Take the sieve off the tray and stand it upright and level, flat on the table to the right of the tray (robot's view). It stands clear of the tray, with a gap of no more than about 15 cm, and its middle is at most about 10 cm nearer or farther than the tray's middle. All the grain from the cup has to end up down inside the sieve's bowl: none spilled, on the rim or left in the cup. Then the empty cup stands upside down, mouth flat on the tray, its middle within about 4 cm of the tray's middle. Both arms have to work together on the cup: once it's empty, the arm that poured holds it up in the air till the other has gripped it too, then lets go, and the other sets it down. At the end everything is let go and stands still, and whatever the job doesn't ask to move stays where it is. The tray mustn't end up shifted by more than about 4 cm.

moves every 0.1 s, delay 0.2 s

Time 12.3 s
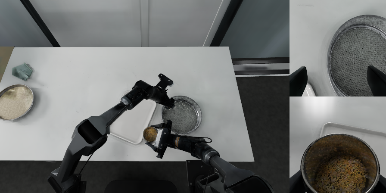C564 R504706298420550533530487594075 L526709342549585517568475431085

R526495528513501494490 L487470483486494491500
R527497528513501494490 L488468483486494490500
R527498527512501494490 L489469483487494490500
R527500527511501493490 L489468482487495490500
R528500528511501493490 L489467482486495490500
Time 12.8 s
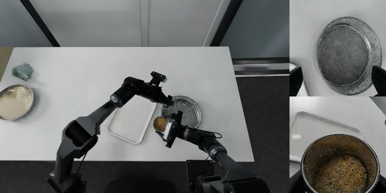C564 R516704311426549546534467588075 L523698337558581508569456443093

R527501527511500494490 L489467482486495490500
R528501527511500494490 L489467482487496489500
R528501527511500494490 L489466482487496489500
R528500526510501494490 L490467482488497489500
R528500527510501494490 L491471484490498491500
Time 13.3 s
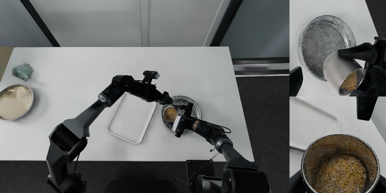C564 R529703324433548557534450580075 L520685331569572501566438457093

R529500527510501494490 L492476486492498493500
R528500526511501494490 L493480487493499494500
R527501525510501495490 L495487490494500496500
R523502522509501496490 L496492493496501498500
R519502519507501497490 L497496495
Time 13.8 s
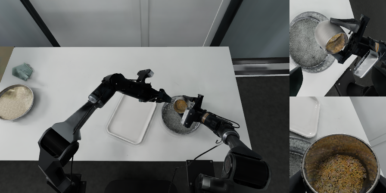C564 R543703336441545567530435570075 L517675327577564498560427467093

R515502516506501498490 L497497496
R511501513505500499490 L497496496
R509502510504500500490 L497496496
R506502508503500500490 L497496497
R505502507503500500490 L498497498
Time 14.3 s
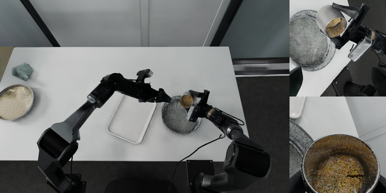C564 R550704343445542572528428563075 L517675327577563497559426468093

R504502506 L499498499
R504502506503500500490
R504502506
R503502505
R501501503
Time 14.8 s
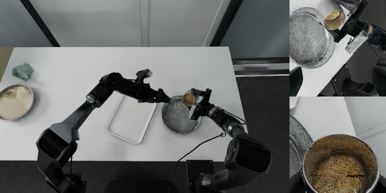C564 R553705346447541574527425561075 L517674326577563495559426469093

hold
R497500500
R497500500
R498500500
hold
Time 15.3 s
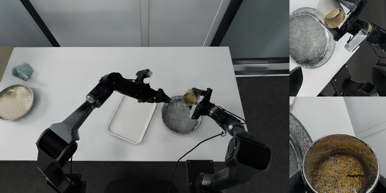C564 R554706346446540574527425560075 L516674326577563495559426469093

hold
hold
hold
R499500500502498497490
R499500500504497494490
R498500501506494488490
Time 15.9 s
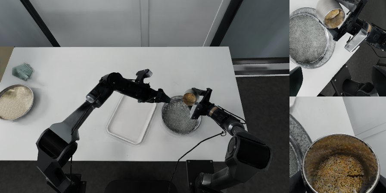C564 R553706346445539574527425560075 L516674326577563495559426469093

R497500501508492484490
R496500502510490481490
R496501501510490478490
R495501500511489477490
R494500500511488477490
